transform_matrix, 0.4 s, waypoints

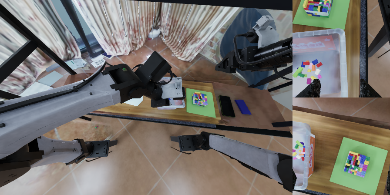R 282 -347 314, 48 2 -88, 4 -100 0, 94. L 200 -121 199, -3 -69 -72, -99 10 -6, 43. Camera 59 -1 550, 41 -4 -91, -6 -100 2
right matrix: 0.875 0.036 0.483 0.282 0.029 -0.999 0.022 -0.347 0.484 -0.005 -0.875 0.314; gripper: 0.094
left matrix: -0.114 -0.993 -0.030 0.200 -0.712 0.103 -0.694 -0.121 0.693 -0.058 -0.719 0.199; gripper: 0.043

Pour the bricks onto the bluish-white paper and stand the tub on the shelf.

left matrix: -0.087 -0.996 -0.003 0.202 -0.731 0.066 -0.679 -0.157 0.677 -0.057 -0.734 0.142; gripper: 0.042
